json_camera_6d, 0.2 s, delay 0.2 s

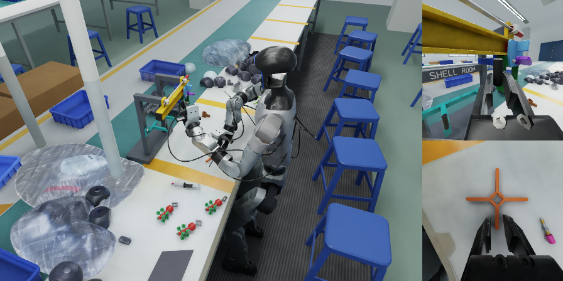R 40 49 1337, -35 89 28, -70 -45 56, 18. L -122 -144 1230, -43 -78 45, 89 -28 37, 14. Camera 893, 0 -78 -63
{"right": {"position": [0.040, 0.049, 1.337], "rotation": [-0.627, -0.002, -0.779, -0.695, -0.449, 0.561], "gripper": 0.018}, "left": {"position": [-0.122, -0.144, 1.230], "rotation": [0.162, -0.557, -0.814, 0.888, -0.278, 0.367], "gripper": 0.014}}

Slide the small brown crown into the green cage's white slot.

{"right": {"position": [0.042, 0.042, 1.335], "rotation": [-0.627, -0.003, -0.779, -0.695, -0.450, 0.561], "gripper": 0.020}, "left": {"position": [-0.122, -0.144, 1.230], "rotation": [0.163, -0.557, -0.815, 0.887, -0.279, 0.368], "gripper": 0.000}}
